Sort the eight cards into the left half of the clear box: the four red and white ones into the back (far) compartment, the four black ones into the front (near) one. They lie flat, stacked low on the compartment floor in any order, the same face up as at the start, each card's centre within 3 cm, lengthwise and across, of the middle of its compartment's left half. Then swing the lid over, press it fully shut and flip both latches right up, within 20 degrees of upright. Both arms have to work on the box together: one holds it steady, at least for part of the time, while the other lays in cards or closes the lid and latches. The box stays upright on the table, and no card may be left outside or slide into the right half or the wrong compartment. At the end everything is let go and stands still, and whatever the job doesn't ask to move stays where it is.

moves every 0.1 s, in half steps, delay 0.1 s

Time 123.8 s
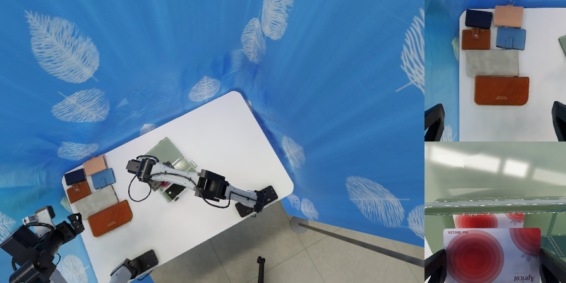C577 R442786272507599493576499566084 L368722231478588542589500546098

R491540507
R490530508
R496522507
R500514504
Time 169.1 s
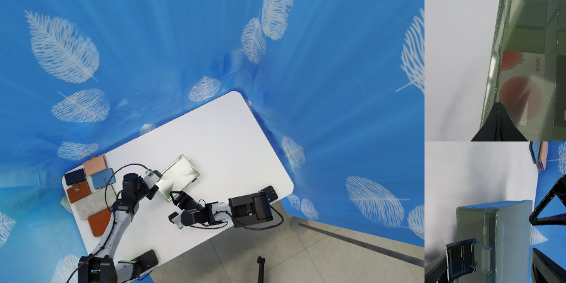C577 R451787252426552542462416538069 L431787272536580548578503437000

R505476491 L495536469485500503500
R501480494 L494536471486500504500
R498490492 L494536471486500504500
R496496491 L494536471486500504500
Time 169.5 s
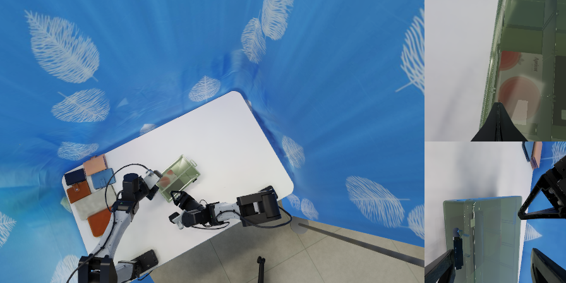C577 R453783252426551544463415538069 L432787271537580548577502437000

R496504491 L494536471486500504500
R499508490 L494536471486500504500
R499510490 L494536471486500504500
R499510490 L494536471486500504500
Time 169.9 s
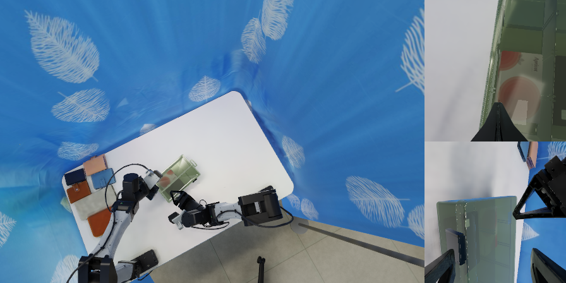C577 R452781253426551544464415538069 L432787271537580548577502437000

R499510490 L494536471486500504500
R501512491 L494536471486500504500
R501512494 L493536473486498504500
R502512497 L493536473486500504500
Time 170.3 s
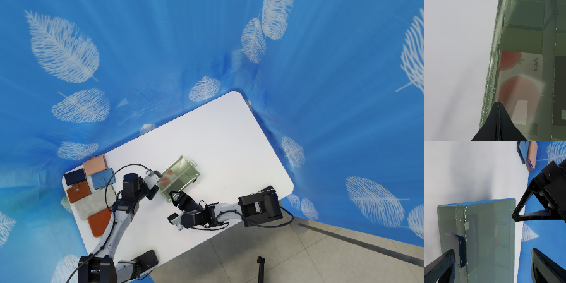C577 R452781252426551544465415538069 L432787271537580548577502437000

R501512498 L493536473486500504500
R501508498 L494536471486500504500
R501506498 L493536473486500504500
L493536473486498504500
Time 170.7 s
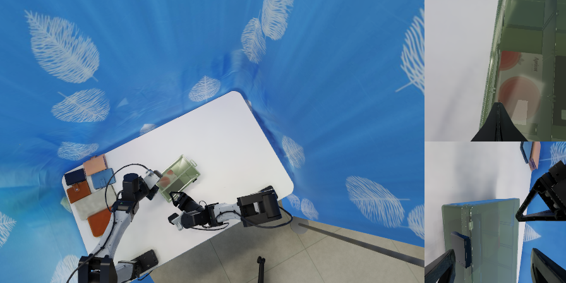C577 R452782251426552544463415538069 L432787271537580548577502437000

L493536473486498504500
R492498509 L493536473486500504500
R483496518 L494536471486500504500
R484496516 L494536471486500504500
R489498514 L493536473486500504500
R496498511 L493536473486500504500
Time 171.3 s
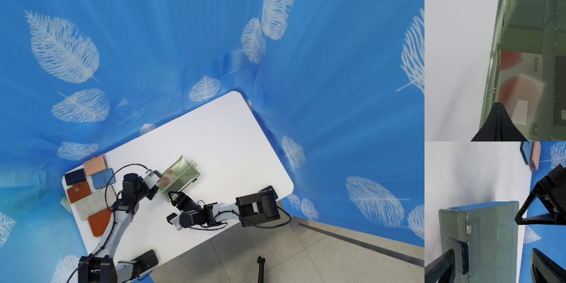C577 R450782252426552543463415539069 L432787271537580548577502437000

R496498511 L493536473486498504500
R496496511 L493536473486498504500
R496496511 L493536473486500504500
R497496510 L494536471486500504500
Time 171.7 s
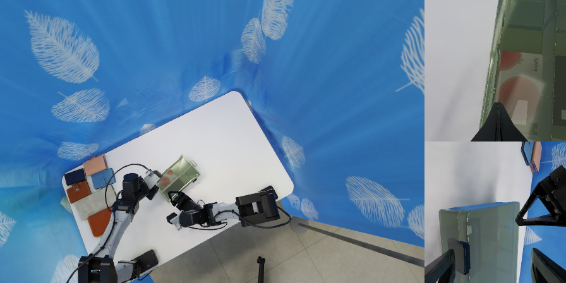C577 R450782252426552542462416538069 L432787271537580548577502437000

R498496511 L494536471486500504500
R499496509 L493536473486498504500
R499496509 L493536473486500504500
R499494509 L493536473486500504500
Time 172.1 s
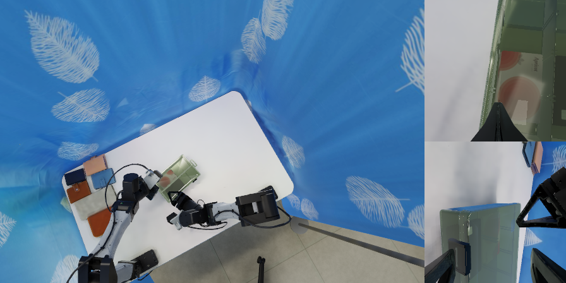C577 R450783252426553541461416538069 L432787271537580548577502437000

R518494501 L493512473486500504500
R536494494 L493490473486498504500
R568494482 L494450475489498503500
R600494473 L495410485
R593500469 L498396508508500502500
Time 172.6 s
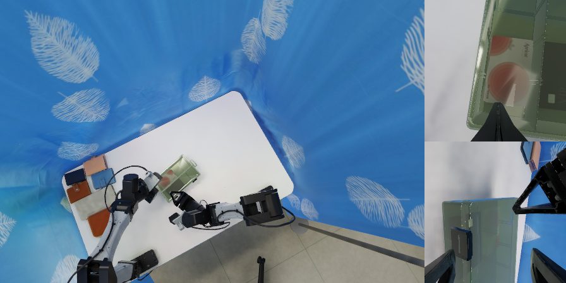C577 R455781251426552542461416537069 L431787265535586537578495437000

R573500478 L500384532522500499500
R546504492498506503500 L502408532522500499500
R533508499 L501436522517500498500
R525510501 L500450519514500499500
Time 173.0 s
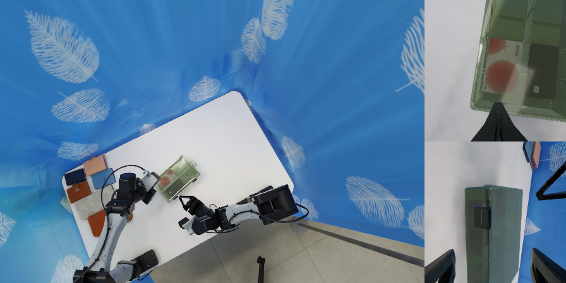C577 R463780247425552542462415537069 L431778265535586536578495437000

R524510498 L500452519514500499500
R523512497 L499452521517500498500
R523512497 L500452519517500498500
R517508498 L500458516514500499500
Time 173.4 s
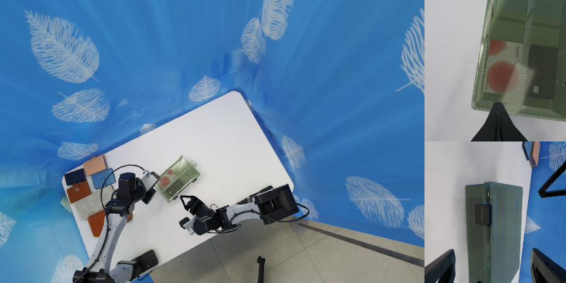C577 R464780247426551543463415538069 L431777265535586537578496437000

R510504499 L501470514510500499500
R504502500 L500488507
hold
hold
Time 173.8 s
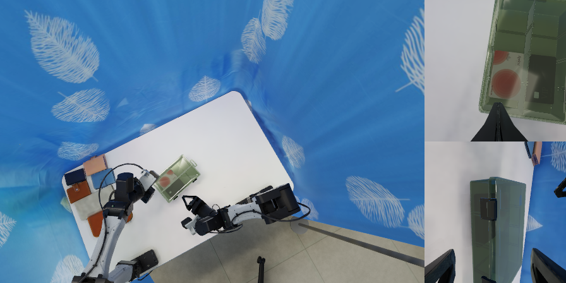C577 R466781247426552543463415538069 L431772267535584542578499437000

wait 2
L498502499500500500540
L498502499500500500540
L499502497500500500540
L499502497500500500521
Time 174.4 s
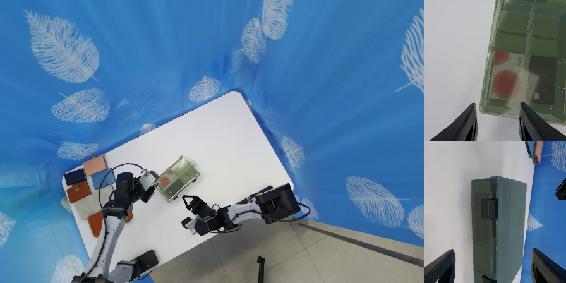C577 R466781247426552543463415538069 L431772268535584542578499437045

L499502497500500500510
L499504497
L499506497
L499506497
L499506497
L499506495
L500506496
L500506496
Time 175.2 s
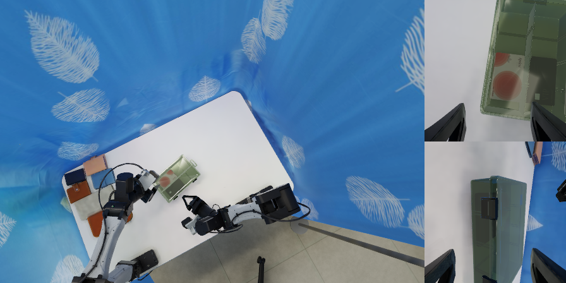C577 R466781247426552543463415538069 L431772268535583543578500437060

hold
hold
hold
hold
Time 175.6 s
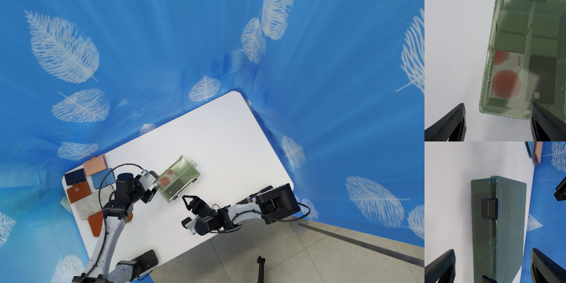C577 R466781247426552543463415538069 L431772267535584542578499437060

hold
hold
hold
hold
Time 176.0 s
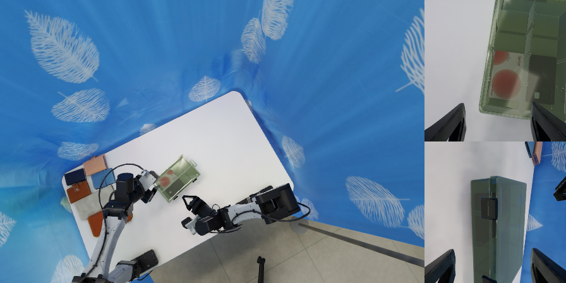C577 R466781247426552543463415538069 L431772267535584542578499437060

hold
hold
hold
hold
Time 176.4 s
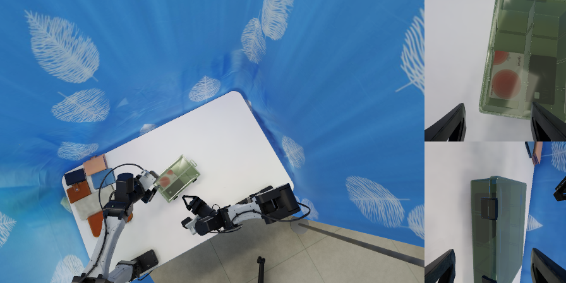C577 R466781247426552543463415538069 L431772267535584542578499437060

hold
hold
hold
hold
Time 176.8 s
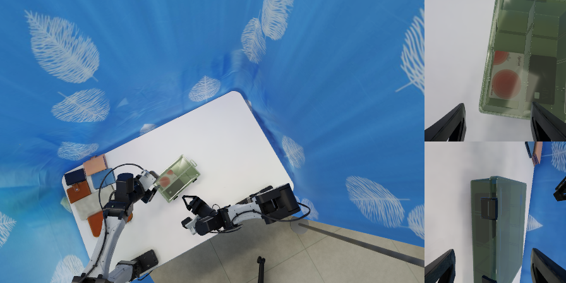C577 R466781247426552543463415538069 L431772267535584542578499437060

done
